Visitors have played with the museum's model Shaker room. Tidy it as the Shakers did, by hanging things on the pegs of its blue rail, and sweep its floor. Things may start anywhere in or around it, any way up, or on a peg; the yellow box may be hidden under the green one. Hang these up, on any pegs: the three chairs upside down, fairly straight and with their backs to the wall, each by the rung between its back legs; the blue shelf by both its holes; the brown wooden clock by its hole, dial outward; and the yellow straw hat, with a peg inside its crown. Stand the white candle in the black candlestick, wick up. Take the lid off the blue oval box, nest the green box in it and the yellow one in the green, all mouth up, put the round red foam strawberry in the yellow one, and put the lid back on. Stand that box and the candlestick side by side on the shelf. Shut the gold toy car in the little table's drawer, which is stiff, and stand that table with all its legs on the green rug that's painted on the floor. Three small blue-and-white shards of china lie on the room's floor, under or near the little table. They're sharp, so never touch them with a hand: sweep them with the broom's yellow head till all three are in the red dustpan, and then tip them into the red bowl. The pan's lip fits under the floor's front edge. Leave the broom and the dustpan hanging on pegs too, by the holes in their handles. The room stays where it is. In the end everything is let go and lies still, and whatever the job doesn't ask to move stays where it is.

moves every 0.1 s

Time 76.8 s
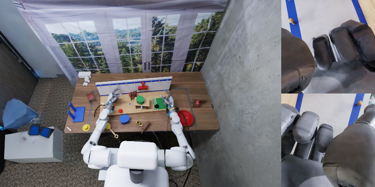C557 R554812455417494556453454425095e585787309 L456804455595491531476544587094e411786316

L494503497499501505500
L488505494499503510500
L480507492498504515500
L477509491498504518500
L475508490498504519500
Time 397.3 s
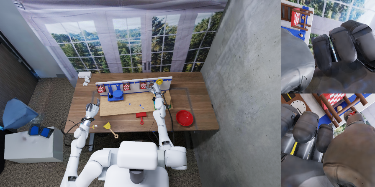C557 R519787463433553551436492424027e552792317 L403786410450544575537433564092e397771257

R520490490501501498500 L521526479491504504491
R524489487503501496500 L522526479491503504491
R526489486503501495500 L523525479491503504500
R516494491502501496500 L515516487494503502500
R520495492503501494500 L514515487495503502487
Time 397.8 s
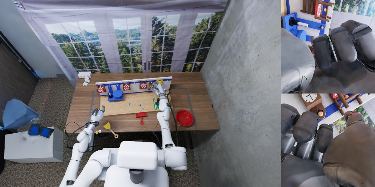C557 R529782458437556554434499425027e558793312 L411797401451551571544444570081e396766251

R528495488504501492500 L517518484494503504487
R536494486505502490500 L522523480492504504500
R525497490503502493500 L516516486494503502500
R524497490503502493500 L515516486494503503488
R529495488504502492500 L518519483493503504487
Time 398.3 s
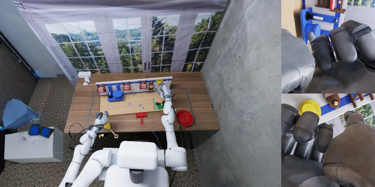C557 R542779452447560560433514427027e566794306 L419805393451555568551455573061e395763248

R536495486505502490500 L522523479492504504500
R525498490503502493500e519498487 L515516485495503502500
R526498490502502493500 L515516485495503502488
R529496488503502491500 L518519483493503503488
R536494486504503490500 L522523479492504504500
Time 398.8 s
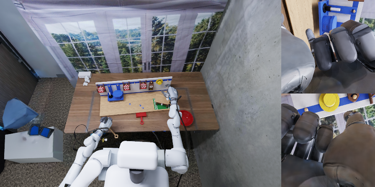C557 R556777446459564565434528430027e575793298 L427814385450559564557466575046e395760246

R525497490503502493500 L515515485495503503500
R525497490503502493500 L515516485495503502491
R530495487504502491500 L517519482493504503491
R537494486504503489500 L521523478492504503500
R526497490502502493500 L515514485495503502500
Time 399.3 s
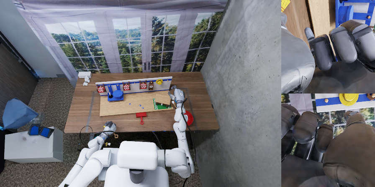C557 R570774440471565570437542434027e582791290 L434823376450563560562477575038e393758246

R525497490502502493500 L515515485494503502500
R530495487503502491500 L516519483493504504500
R536494485504503489500 L519523480493505504500
R526497490503502493500 L514515487495503503500
R525497490502502493500 L508513492495503503500
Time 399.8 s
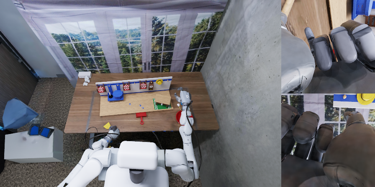C557 R582771435482565574442554439027e588788282 L440832368449566556567489573038e392758247

R528496488502503491500 L505513496496504503500
R530495488503503491500 L504514497496503503500
R523497490502502493500 L503513497496502503500
R515500494501501496500 L503507499
R512499495501501497500 L501502500
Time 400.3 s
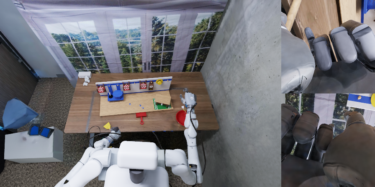C557 R593769430492564577447562443027e591785277 L441837367449567554570496571038e390759251

R512499495501501496500
R513499495500501496500e508494493
R511500496500501497500
R510499496501501497500
R508500496
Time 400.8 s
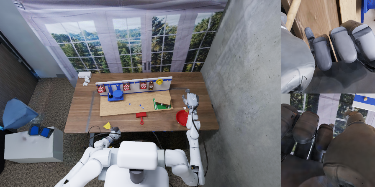C557 R597768428496563578449566444028e593783274 L442837367449567554570496571038e390759251

R508500496500501498500
R509499497500501497500
R506499498
R503500499
R502501499
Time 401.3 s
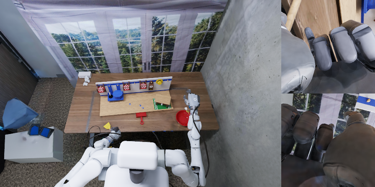C557 R600768427498563578451567445028e594782273 L441837367449567554570496571038e390760252

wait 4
L494508505
L489515511
L488514513
L491510513
L496508507501500500479
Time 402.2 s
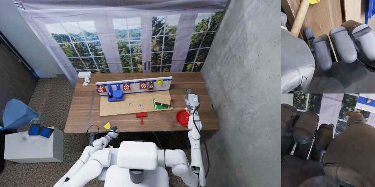C557 R600768427499563578451567445028e594782273 L437843371448567554570496571031e390762255

L501507503501500500479
L503504500500500499478
L502501501500500499485
L501500501500500500491
L501500500500500500491
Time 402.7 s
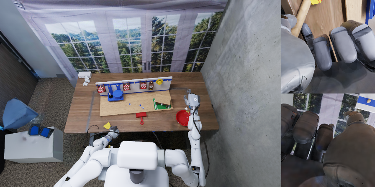C557 R600768427499563578451567445028e594782273 L437845371448566554570496571011e390762255

L502500500500500500491
L502493500
L501485500
L500477501
L500475501
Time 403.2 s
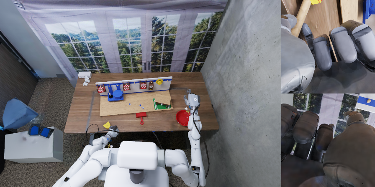C557 R600768427499563578451567445028e594782273 L437839371448567553570497572011e389761255

L500484501
L500494501
hold
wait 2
R491501497503498496500 L506491503497500496491
R482503495505496491500 L511483505493500493491
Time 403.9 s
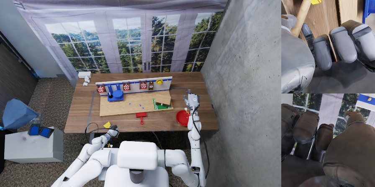C557 R598767426500560580455571447028e594782272 L439835370451572550569497572011e388760256

R473509492504493489500 L516474515493501492491
R471510491504492488500 L521471520492501491491
R479509493503495491500 L516477518495501493491
R479509493503495491500 L515478519496501494491
R475507492505493489500 L521479515493501491491
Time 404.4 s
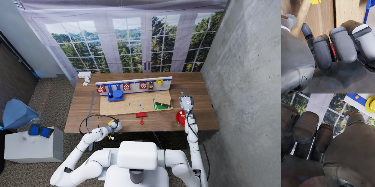C557 R586769423503553585476583449028e595780267 L450825374464586537570498572011e384763271

R478507493504494491500 L519479517495501493491
R479509492504494491500 L518479517494501493491
R475508491505493489500 L523477515492502490491
R478508492503494491500 L517480515495502493491
R478507492504494491500 L516480515494501493491
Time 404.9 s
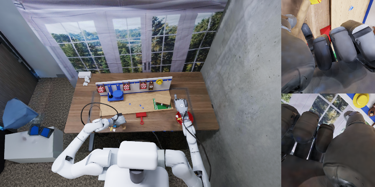C557 R575771419503545589497589455028e597777265 L461816379479595525571498570011e381762288

R475507491506493489500 L522477514491501490491
R479508492503494491500 L516480515495501493491
R480508492503494491500 L515479515495502493491
R476506490506493489500 L521476512491502490491
R480506492504494491500 L515480514494501493491
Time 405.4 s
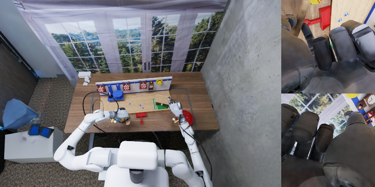C557 R564774415500537593520591464028e600775265 L471806383495599510573497568011e381760303

R480507492504494491500 L516480515494502493491
R476506491506492489500 L522476513490503491491
R480506493504494492500 L518479513493502493491
R481505493504494491500 L519477514494502492491
R476504491506493489500 L523475512491502490491
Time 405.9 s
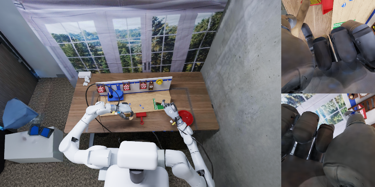C557 R553777411495529596540588475028e602773266 L480796387508599493575498566011e385761317

R481504493505494491500 L518479512493501492491
R480504492505494491505 L519478512493502492491
R477504491506492489505 L523475512490503491491
R481503492504494492500 L519480511493502493491
R480503492505494491500 L517482510494502493491
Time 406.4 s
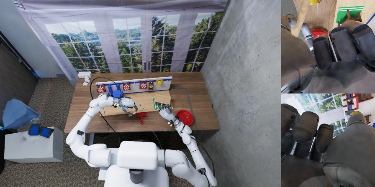C557 R544779407489523597557581488032e605771269 L489786391521595477577499564011e392763329

R473504489508491488500 L517481509492502493491
R469505487509489486500 L512486507496501495491
R471505488508490486500 L506493504
R471505487508490487500 L502498501
R470503486509490487500 L502499501
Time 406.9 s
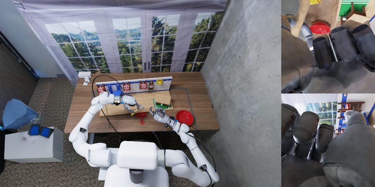C557 R529783401476514596577564510032e609769274 L492783393525593472578498563011e395763333

R470504487509490486505 L502499501
R470503487509489486505e510491518 L502499501
R470503486509489487500 L502498500
R470504486509489487500 L502498500
R470504486509490487500 L501499500
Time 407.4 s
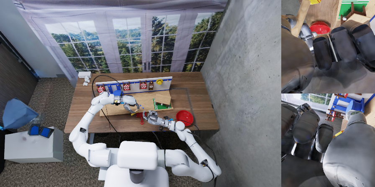C557 R515787395462508592586539533035e613765282 L492782393525593472578498563011e395764333

R471504486509490486500 L501499501
R473503487509490487500 L501499501
R477502489508491489500
R483500492506493492500 L501499500
R485500494505494493500 L502499500
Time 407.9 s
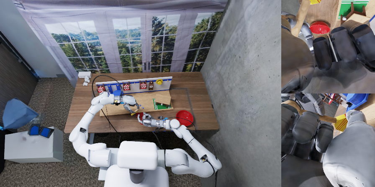C557 R504789390450506587586515548035e614764289 L492782393525593472578498563011e395764333

R486501496505495493500 L501499500
R487500496505495494500
R489499496504496495500
R492499497503497497500
R492499498504497497500
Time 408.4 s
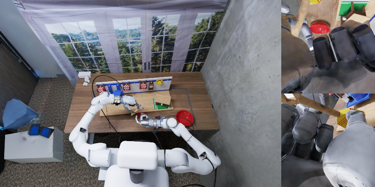C557 R500790389445505584584504554035e615763294 L492782393525593472578498563011e395764333

R492500499504497496500
R490499499504496495500
R491498499503497496500
R494497499
R497497499
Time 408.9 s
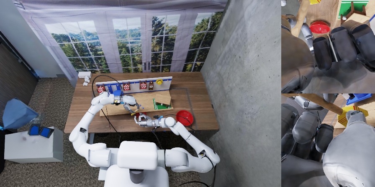C557 R497791388443506582582496558035e614764297 L493782393525593472578498563011e395764333

R498498500
R498498500
R498498500
R498498500
R498498500
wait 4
R495498505499501500500
